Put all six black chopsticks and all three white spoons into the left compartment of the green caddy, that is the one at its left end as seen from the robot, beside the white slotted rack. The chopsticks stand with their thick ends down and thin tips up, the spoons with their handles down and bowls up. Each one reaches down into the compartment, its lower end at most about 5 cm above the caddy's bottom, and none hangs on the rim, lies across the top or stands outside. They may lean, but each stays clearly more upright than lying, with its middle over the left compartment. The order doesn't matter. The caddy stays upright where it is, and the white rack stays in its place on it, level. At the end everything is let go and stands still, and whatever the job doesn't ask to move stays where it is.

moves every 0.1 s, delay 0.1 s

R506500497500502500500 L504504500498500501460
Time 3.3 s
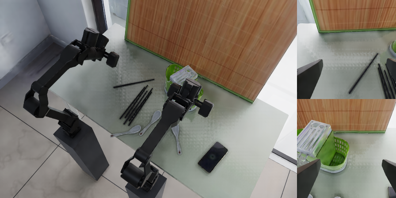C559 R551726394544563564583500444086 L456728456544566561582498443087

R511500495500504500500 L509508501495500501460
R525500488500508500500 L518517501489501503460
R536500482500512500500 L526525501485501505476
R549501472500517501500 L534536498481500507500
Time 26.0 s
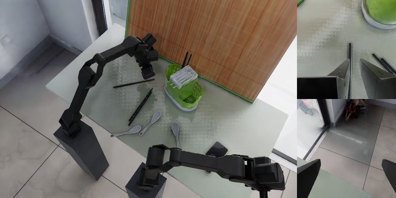C559 R613734298573567487482500402086 L501774461526596505527498404013

L495531501492502508500
L501519501496501503500
L502508501
L501503500
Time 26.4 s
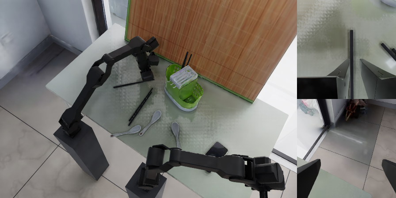C559 R613734298573567487482500402086 L499785461515599494525491404013

hold
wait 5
L503508501
L507516501
L508519502
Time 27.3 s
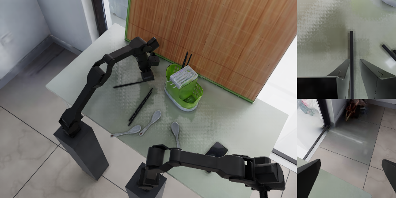C559 R613734298573567487482500402086 L499787462515599494524490404013

L506517502
L505511502
L504509501
L502506500
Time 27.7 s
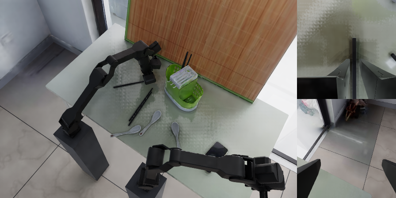C559 R613734298573567487482500402086 L502794462515599494524490404013

L502504500
L501502501
hold
hold
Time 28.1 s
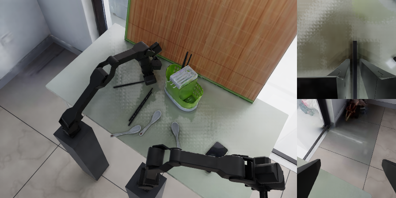C559 R613734298573567487482500402086 L502795462515599494524490404013

hold
hold
L500500500501500500487
L500501500500500500487
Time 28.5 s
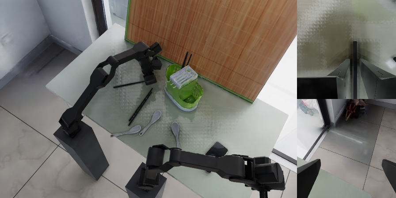C559 R613734298573567487482500402086 L502795462515599494524490403009

hold
hold
L498497499
L497493499
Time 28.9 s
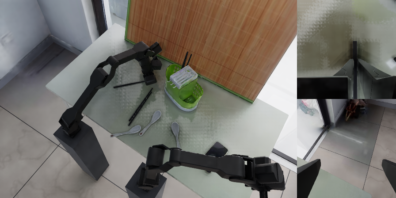C559 R613734298573567487482500402086 L502795462515599494524490403004

L497481499502499499497
L497471498503499498497
L503458498507498493497
L510450497511497488497
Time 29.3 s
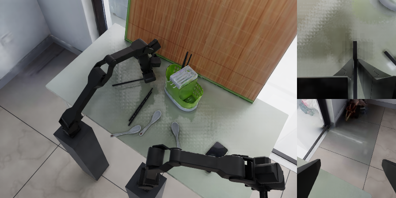C559 R613734298573567487482500402086 L501786462517598497525493404004

L521444497515495483497
L528441498517494479497
L532440497516495479497
L532440498514496480497
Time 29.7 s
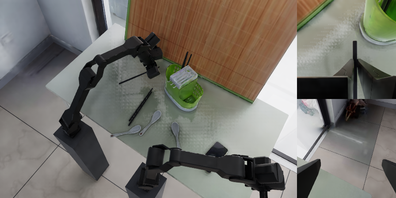C559 R613734298573567487482500402086 L511764461540590519531506405004

L531439497511496480497
L530438496510496480497
L529438495509496480497
L529437495509497479497
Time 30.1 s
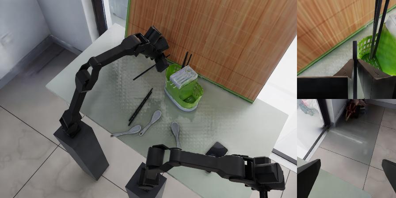C559 R613734298573567487482500402086 L524740460560572535539512409004

L531439496509497475497
L533440498509497471497
L531448500508498469497
L529457500507499468497
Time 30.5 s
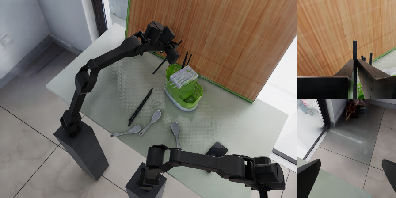C559 R613734298573567487482500402086 L537716459579541545547508412004

L520472501506499473497
L513481501505500477497
L506490500503501485497
L503495500502501491497
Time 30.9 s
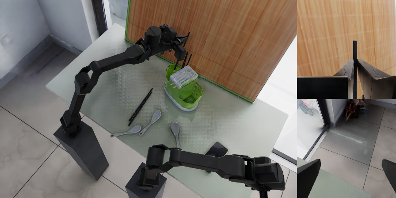C559 R613734298573567487482500402086 L545706459587508548549498413004

L501498500500500496497
hold
hold
hold
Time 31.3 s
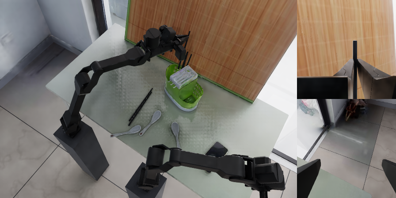C559 R613734298573567487482500402086 L545705459588502548548496413004

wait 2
L500506500500500500506
L501511500
L501526501
L501535501
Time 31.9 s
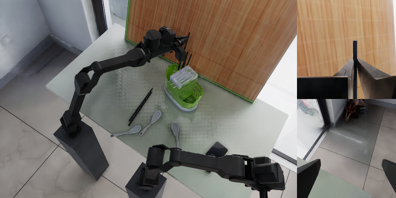C559 R613734298573567487482500402086 L545708459588502548548496413004

L501544501
L501545501
L501541501
L501538501
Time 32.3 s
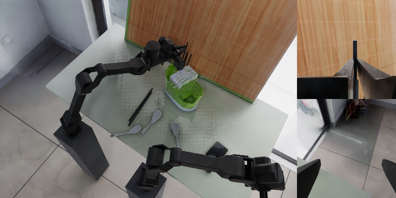C559 R613734298573567487482500402086 L545725459588502548548496413004

L501531501
L500525501
L500516501
L500511500
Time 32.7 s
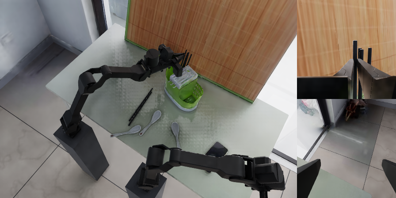C559 R613734298573567487482500402086 L545737459588502548548496413004

L500505500
hold
hold
hold
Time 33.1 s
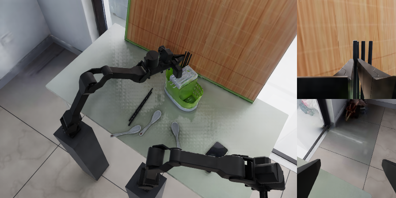C559 R613734298573567487482500402086 L545739459588502548548496413004

hold
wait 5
L500501500500500500514
L500501500500500500511
L500500500500500500506
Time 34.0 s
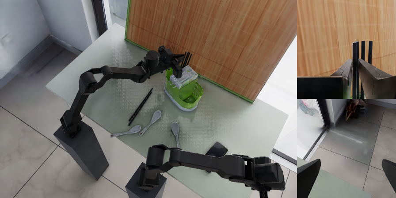C559 R613734298573567487482500402086 L545739459588502548548496413013

hold
hold
hold
hold
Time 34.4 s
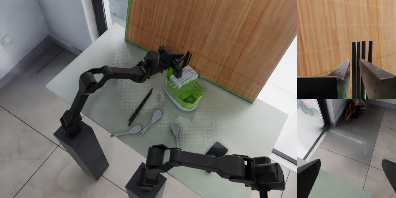C559 R613734298573567487482500402086 L545739459588502548548496413013

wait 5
L495499497500500501512
L490497494500500501512
L479497488495500505505
L471497485490500509500
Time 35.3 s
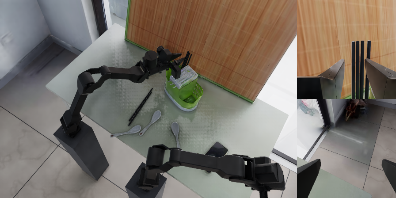C559 R613734298573567487482500402086 L542738458587504548548496413026

L468502483483500516500
L470508483478499520500
L467515479476498522500
L463521475476497523500
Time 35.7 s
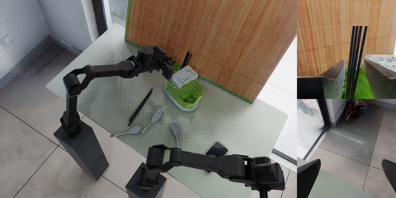C559 R613734298573567487482500402086 L530739451582535545552486416025

L459528471476495524500
L457534469477494524500
L461540472478493525500
L467544476479493525500
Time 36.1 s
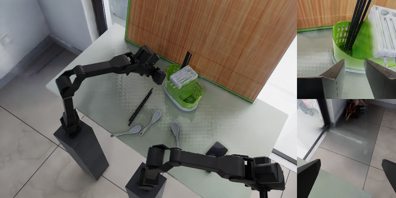C559 R613734298573567487482500402086 L514750439562572532564478426025

L472546478480492526500
L474547481481491526500
L476546483483490526500
L477545486484490527500
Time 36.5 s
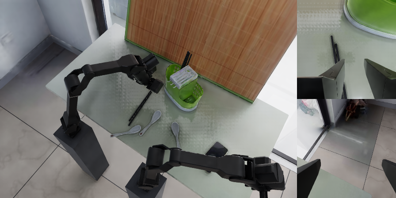C559 R613734298573567487482500402086 L502768431528595514578486440025

L484541494488492522500
L491537501491494516500
L498525505496497508500
L501515506498499503500
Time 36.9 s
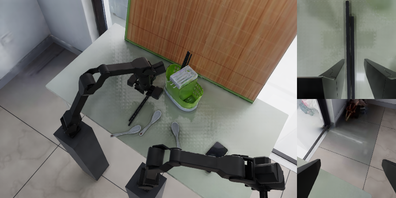C559 R613734298573567487482500402086 L497784429500600501586500449025

L501507504
L501502501
hold
hold
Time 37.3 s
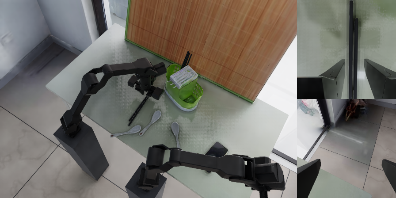C559 R613734298573567487482500402086 L497786430499600500587501450025

hold
L505504507
L509508515
L508511513
L504513507
L502513504
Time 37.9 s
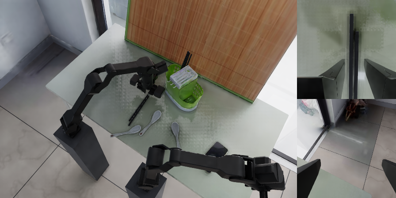C559 R613734298573567487482500402086 L499790434499600500587501450025

L502512504
L502510503
L502508503
L501506502
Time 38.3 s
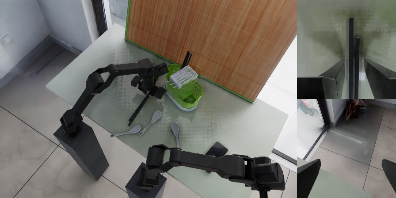C559 R613734298573567487482500402086 L500794436499600500587501450025

L501504501
L500502500
hold
hold
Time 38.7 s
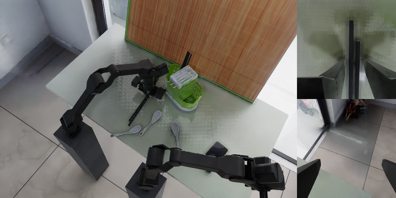C559 R613734298573567487482500402086 L501796436499600500587501450025

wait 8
L500501500500500501474
L500501500500500501474
L500500500500500500489
L500501500500500500492
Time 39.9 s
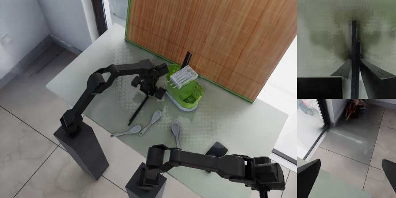C559 R613734298573567487482500402086 L501796436498600499587501450009

L499496499500500500492
L498492497500500500492
L495481495502501498492
L492472494502501496492
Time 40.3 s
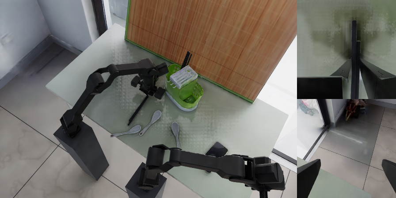C559 R613734298573567487482500402086 L500794435499600500586501450009

L491466500507505487492
L492465506512508479492
L508456515515508477492
L524446521515508478492
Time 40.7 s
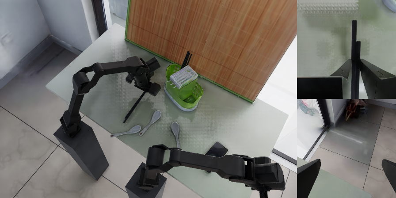C559 R613734298573567487482500402086 L498780436519598511582491443009

L531439523514507480492
L529438522513507482492
L526437519513506483492
L524436517514506484492
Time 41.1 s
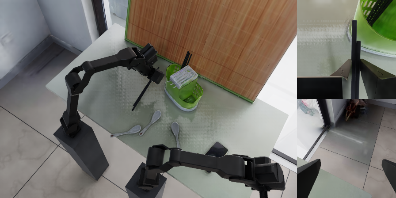C559 R613734298573567487482500402086 L509757445545586525572482433009

L524436517515505484492
L524435517516505483492
L527437517517505482492
L530439517519505482492
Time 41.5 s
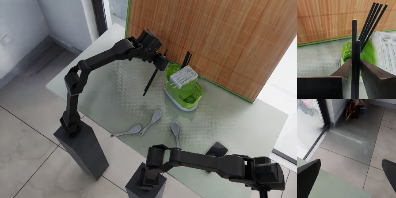C559 R613734298573567487482500402086 L519732452565567537562481424009

L535442517521504481492
L538446516522504480492
L536460513520503481492
L532472511517502484492
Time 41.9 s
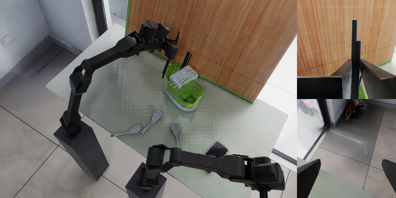C559 R613734298573567487482500402086 L534711458582535546552489416009

L522484507511501489492
L514491503507500494492
L506495501503500497492
L501497500
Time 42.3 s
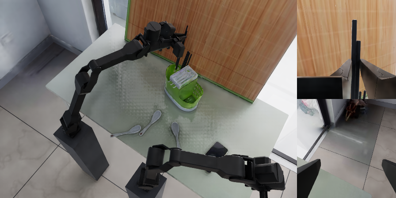C559 R613734298573567487482500402086 L542706461586517549550494414009

L500498500
hold
L499498500
hold
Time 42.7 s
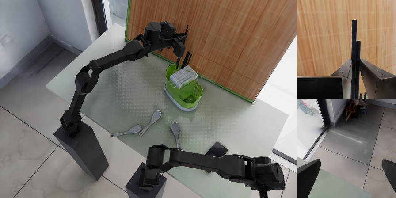C559 R613734298573567487482500402086 L543706461586516549550494414009

hold
hold
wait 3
L501506500500500500506
L501511500
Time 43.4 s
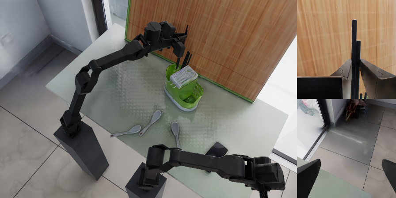C559 R613734298573567487482500402086 L543706461586516549550494414009

L501526501
L501536501
L501542501
L501545501
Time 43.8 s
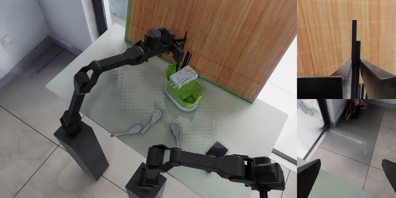C559 R613734298573567487482500402086 L543717461586516549550494414009

L501542501
L501539501
L501532501
L501526501
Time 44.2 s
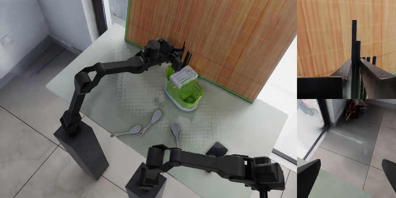C559 R613734298573567487482500402086 L543732461586516549550494414009

L500516501
L500511501
L500505500
hold
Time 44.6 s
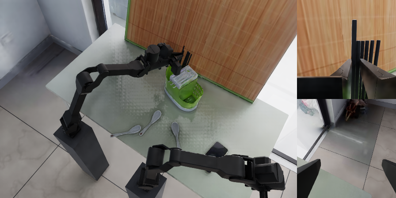C559 R613734298573567487482500402086 L543738461586516549550494414009

hold
hold
L500502500500500500514
L500501500500500500511
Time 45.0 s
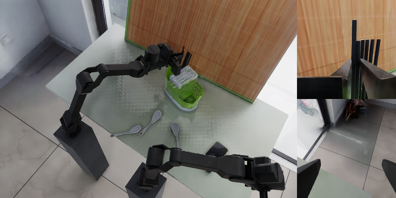C559 R613734298573567487482500402086 L543739461586516549550494414011

L500500500500500500506
hold
hold
hold
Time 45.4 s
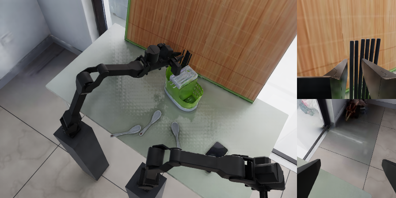C559 R613734298573567487482500402086 L543739461586516549550494414019

hold
hold
hold
L495498497500500501531
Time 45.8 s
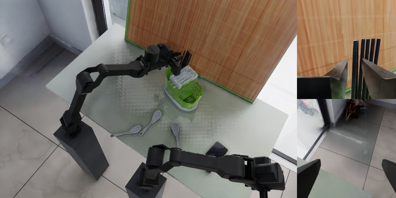C559 R613734298573567487482500402086 L543739461586516549550494414019

L490495494500500501531
L479495483497501505518
L470496472495503508500
L463507458490506517500
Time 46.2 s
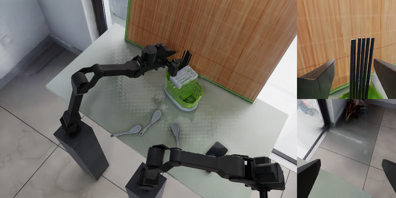C559 R613734298573567487482500402086 L537737457585521548550495413051

L461516448486509524500
L461526443483509529500
L462532444483509531500
L463532444485509532500
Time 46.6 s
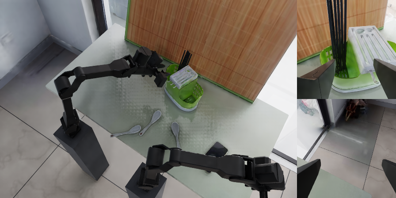C559 R613734298573567487482500402086 L522743436577556531542493409051

L463532445486509534500
L464534444487508534500
L464536444488508533500
L466538445491508532500
